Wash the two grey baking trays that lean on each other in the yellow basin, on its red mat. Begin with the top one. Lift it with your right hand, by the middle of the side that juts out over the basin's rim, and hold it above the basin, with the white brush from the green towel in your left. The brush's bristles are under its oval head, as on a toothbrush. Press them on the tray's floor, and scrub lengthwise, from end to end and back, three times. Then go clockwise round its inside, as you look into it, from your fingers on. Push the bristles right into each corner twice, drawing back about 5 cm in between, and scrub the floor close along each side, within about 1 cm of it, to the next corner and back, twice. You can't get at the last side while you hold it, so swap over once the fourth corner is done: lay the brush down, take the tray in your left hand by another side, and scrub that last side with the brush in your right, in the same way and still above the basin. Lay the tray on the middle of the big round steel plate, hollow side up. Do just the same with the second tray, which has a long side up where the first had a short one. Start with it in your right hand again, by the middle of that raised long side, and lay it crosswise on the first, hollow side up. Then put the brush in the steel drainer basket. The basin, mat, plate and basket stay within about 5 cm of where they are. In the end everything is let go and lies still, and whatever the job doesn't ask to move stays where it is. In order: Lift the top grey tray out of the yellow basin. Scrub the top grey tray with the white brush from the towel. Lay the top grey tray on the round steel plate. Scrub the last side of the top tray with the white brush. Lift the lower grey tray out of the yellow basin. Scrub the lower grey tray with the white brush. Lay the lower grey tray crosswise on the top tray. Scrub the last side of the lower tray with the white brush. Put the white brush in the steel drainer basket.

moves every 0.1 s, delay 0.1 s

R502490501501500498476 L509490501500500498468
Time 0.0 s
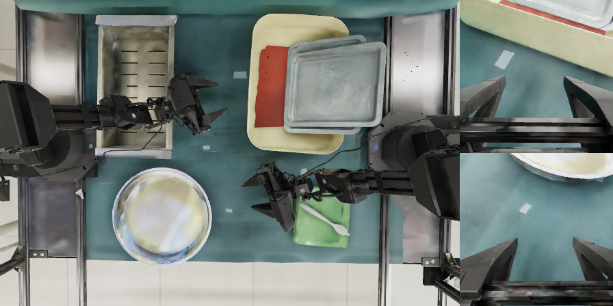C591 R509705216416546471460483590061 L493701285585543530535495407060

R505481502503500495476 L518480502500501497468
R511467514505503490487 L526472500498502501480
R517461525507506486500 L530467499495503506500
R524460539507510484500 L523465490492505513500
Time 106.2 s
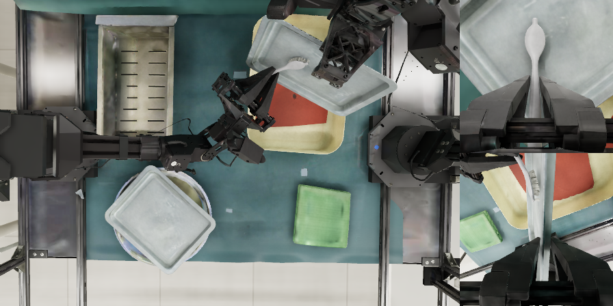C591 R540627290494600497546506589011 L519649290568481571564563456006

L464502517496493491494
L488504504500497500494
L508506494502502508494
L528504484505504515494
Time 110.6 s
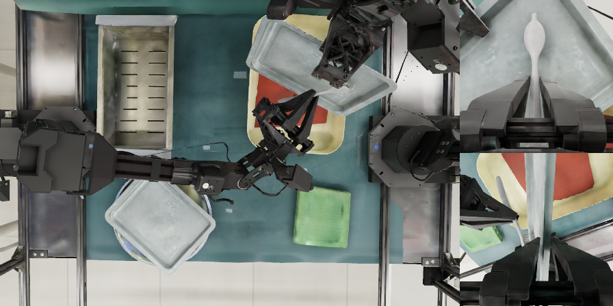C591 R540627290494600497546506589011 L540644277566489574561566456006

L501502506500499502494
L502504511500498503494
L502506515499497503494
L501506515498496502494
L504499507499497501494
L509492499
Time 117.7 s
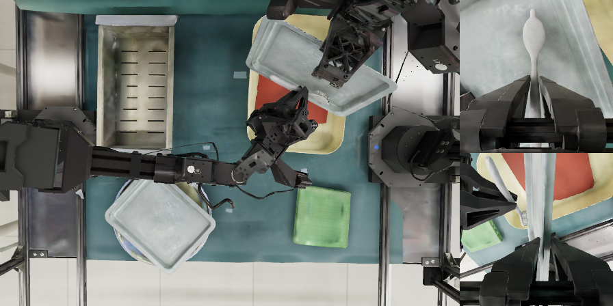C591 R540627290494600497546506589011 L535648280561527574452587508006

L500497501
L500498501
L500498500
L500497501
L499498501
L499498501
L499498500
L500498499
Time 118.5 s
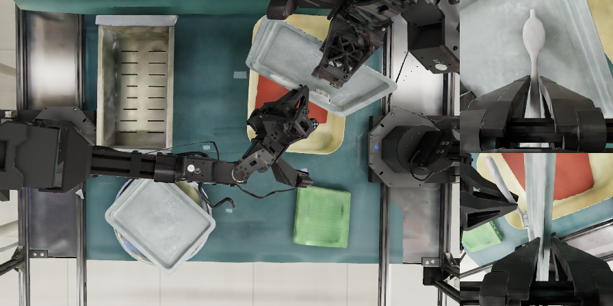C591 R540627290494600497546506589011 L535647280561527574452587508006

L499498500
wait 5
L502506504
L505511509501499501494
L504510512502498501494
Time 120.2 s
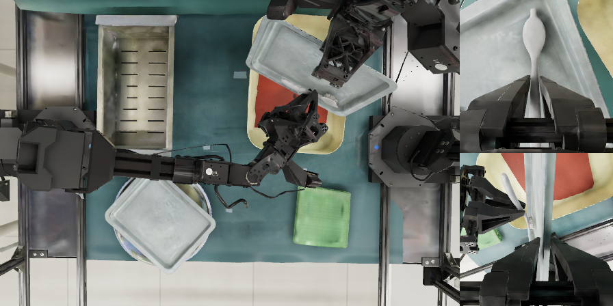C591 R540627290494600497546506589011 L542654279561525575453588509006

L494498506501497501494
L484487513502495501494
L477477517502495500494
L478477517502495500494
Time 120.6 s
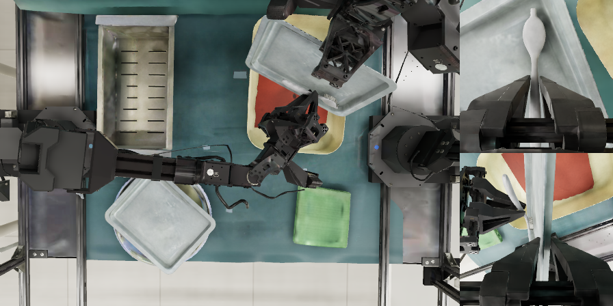C591 R540627290494600497546506589011 L540652280560525576452587509006

L481482514502495500494
L495501503501499501494
L507516495500502502494
L517527489499503502494
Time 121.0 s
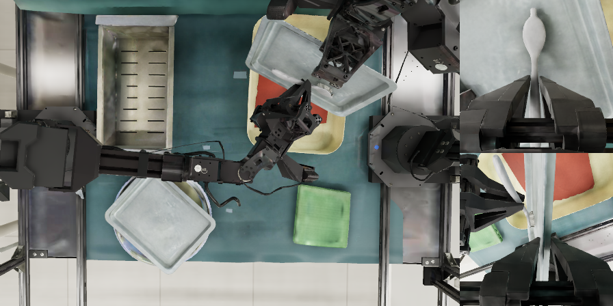C591 R540627290494600497546506589011 L536646283558523578453588509006

L523536485499502502494
L523536487499503502494
L520531490499504502494
L501515500501501501494
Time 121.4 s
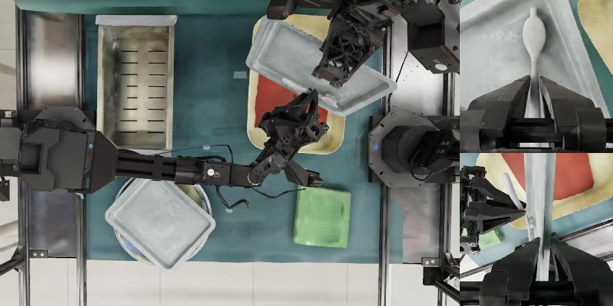C591 R540627290494600497546506589011 L542654279560525576453588509006

L485502510503496500494
L464500520504494502494
L450496528503493504494
L444493532508497513494
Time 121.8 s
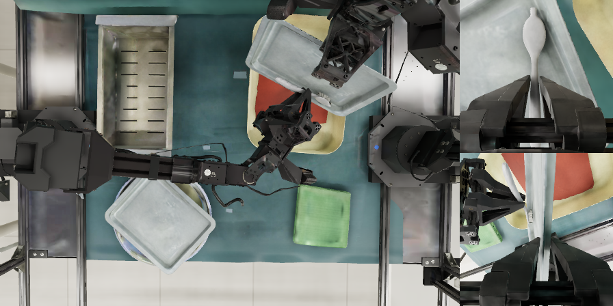C591 R540627290494600497546506589011 L536655282558524578451587510006

L442494534513500521494
L445493532514503526494
L449493530513503527494
L460497522510500521494
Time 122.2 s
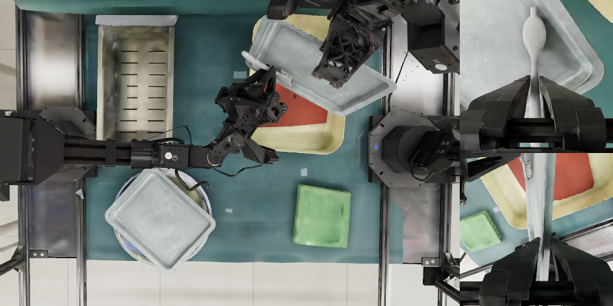C591 R540627290494600497546506589011 L517650292553525581433571523006

L470502515507498516494
L493511502501499506494
L511516493497501497494
L527521483492499486494
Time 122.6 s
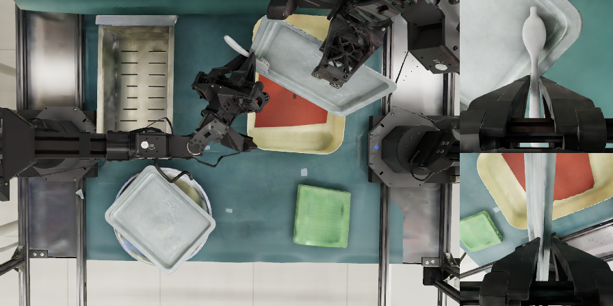C591 R540627290494600497546506589011 L509648297550526583425560526006

L539525476489496479494
L549525469490496479494
L555524467492498482494
L558520468496500489494
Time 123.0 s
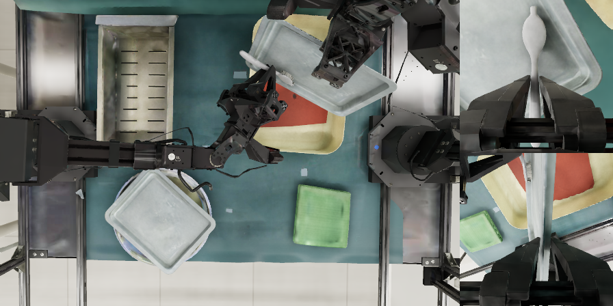C591 R540627290494600497546506589011 L522652290552524582442580514006

L558517470498500495494
L549513477499502498494
L539512483498504499494
L512506495499501499494
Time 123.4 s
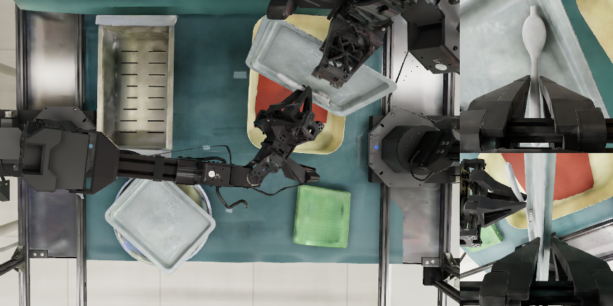C591 R540627290494600497546506589011 L540654281556522580450586512006

L490501505500496499494
L468501515501495500494
L453499522501496501494
L445495529506499511494
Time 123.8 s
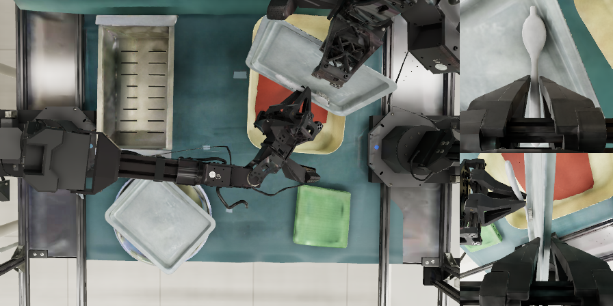C591 R540627290494600497546506589011 L536655282554522581450586510006

L443494531511502520494
L446492530514503526494
L450493527514504527494
L461497520510501522494
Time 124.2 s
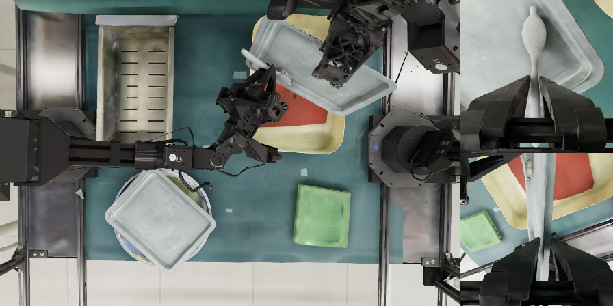C591 R540627290494600497546506589011 L517650293551523583433571522006

L470501514507498516494
L493510501502499506494
L511516491498501497494
L528521482492499486494
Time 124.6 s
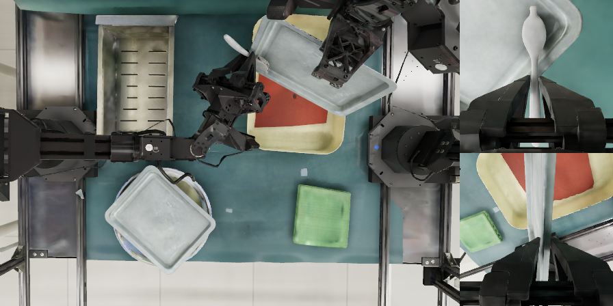C591 R540627290494600497546506589011 L509647297548523585425560526006

L539525475489497479494
L549525469489497479494
L555525467492498482494
L557521468496499489494
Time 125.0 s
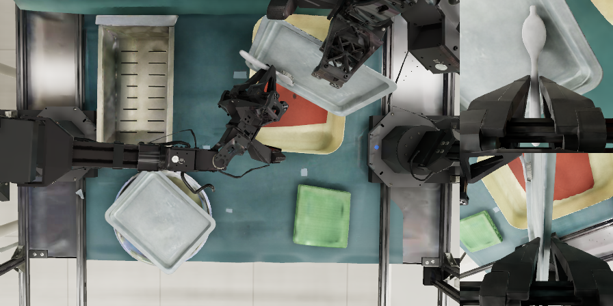C591 R540627290494600497546506589011 L522652290550521584442580514006

L557516470498500495494
L548513477499502498494
L540512482498503498494
L518501485502503505494
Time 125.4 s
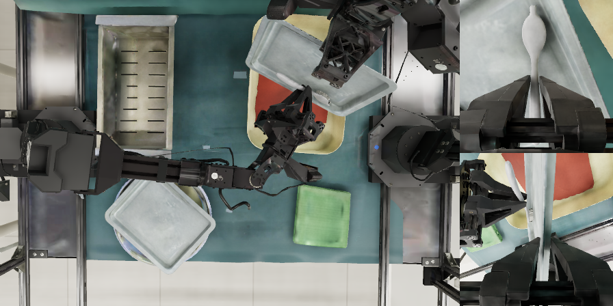C591 R540627290494600497546506589011 L539654281553520583450586512006

L500489485506502511494
L482478495513503523494
L471465502518504532494
L466461512521506540494
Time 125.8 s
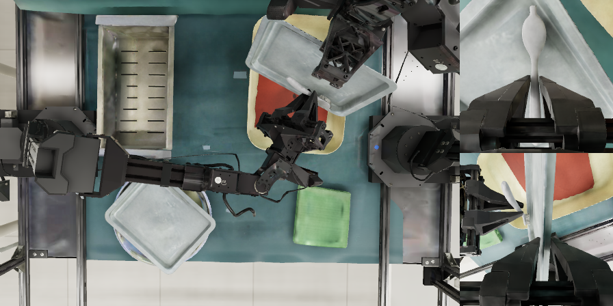C591 R540627290494600497546506589011 L539650279552521583434572523006

L467464518523508545494
L472476521523509546494
L475486522521509545494
L481495517517508537494
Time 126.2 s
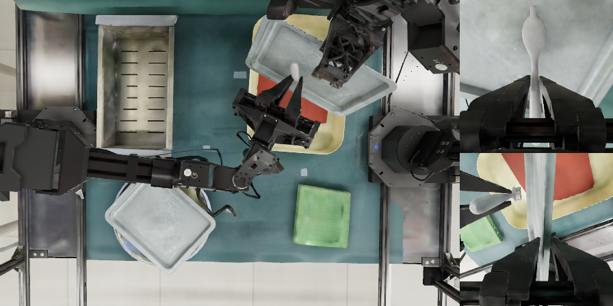C591 R540627290494600497546506589011 L529637284549524584413518545006

L485500512514507531494
L492503506509504518494
L497506502504502508494
L500507501502501504494
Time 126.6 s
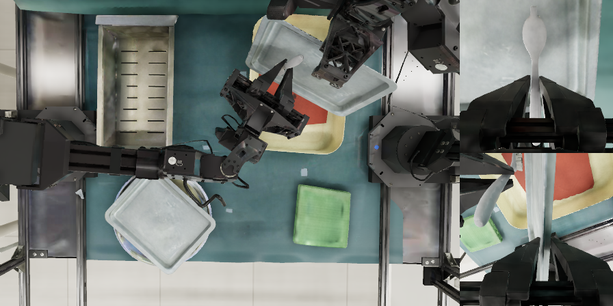C591 R540627290494600497546506589011 L524635288547526584416484552006

L500506500501501503494
L500505500
L500505500
L500505500
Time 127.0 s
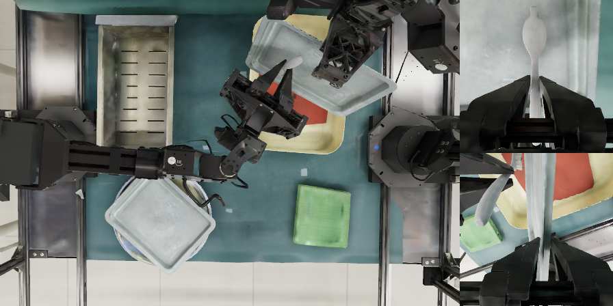C591 R540627290494600497546506589011 L524635288547527584417483552006

L500504500
L500503501
L501502500
hold
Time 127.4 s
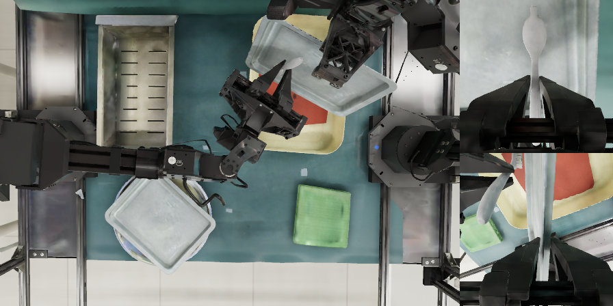C591 R540627290494600497546506589011 L524636288547527584417482552006

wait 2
L504510505502500501494
L507519510
L507512512504501499494
L505499512505502496494
L498498508504502496494
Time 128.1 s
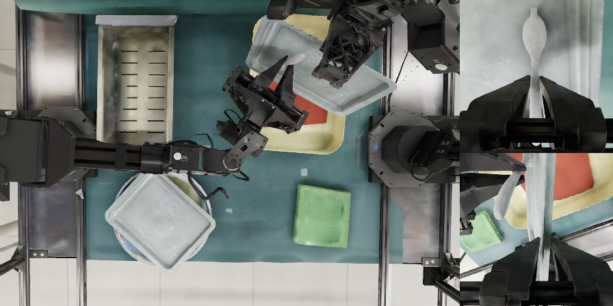C591 R540627290494600497546506589011 L525637291548523585417481552006

L491504506502500497494
L479513509500498499494
L472519513499496500494
L473519513500496501494
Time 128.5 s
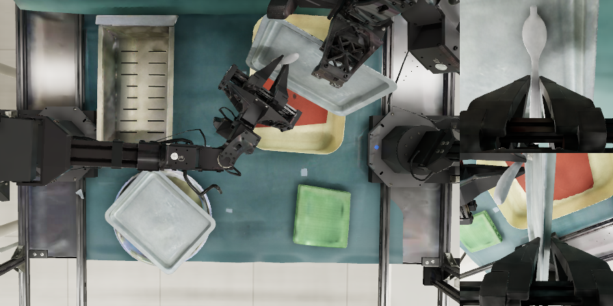C591 R540627290494600497546506589011 L522641293550521584417481553006

L477517511501496502494
L493508504501498502494
L507499498501501501494
L519488494501502499494
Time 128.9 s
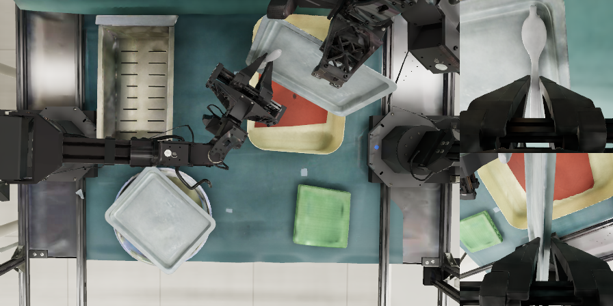C591 R540627290494600497546506589011 L517646295547521586417479551006

L527481492501503499494
L526481491500503498494
L523483491500504497494
L507491497499501497494
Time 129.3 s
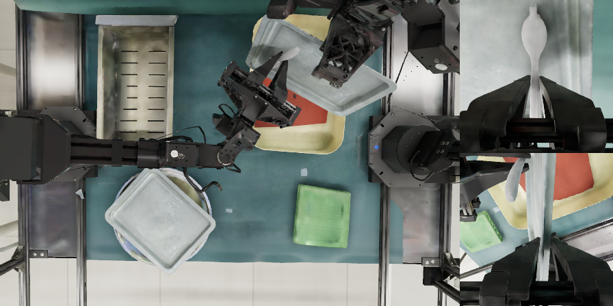C591 R540627290494600497546506589011 L524639293550519585418479553006

L493500502499498498494
L481512506499496499494
L474520507499496500494
L476519507500498500494
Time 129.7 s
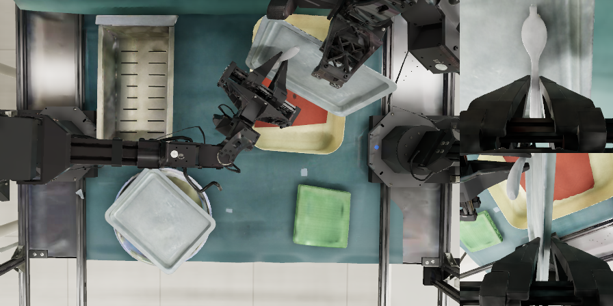C591 R540627290494600497546506589011 L522641294549519585417481552006

L482516506501500501494
L485505496499500495494
L485496487496499489494
L483492484491496481494
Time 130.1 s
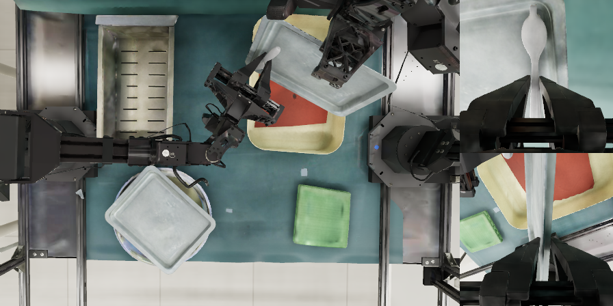C591 R540627290494600497546506589011 L516646295548519585416484551006

L482490485487494474494
L483492494484493467494
L484496503482492462494
L484501506479490457494
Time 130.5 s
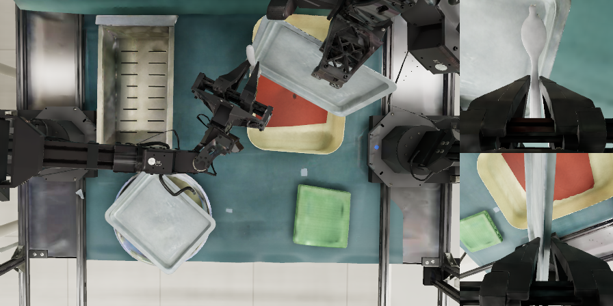C591 R540627290494600497546506589011 L510643292548517586413522544006

L483502507478489454494
L485513504476489452494
L488523501475489450494
L490528498474488448494
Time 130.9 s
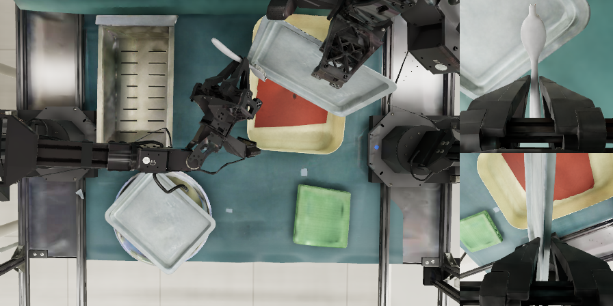C591 R540627290494600497546506589011 L505646294545515588440578518006

L491533497473486447494
L498534493472487445494
L504533488472488444494
L509533484472488444494
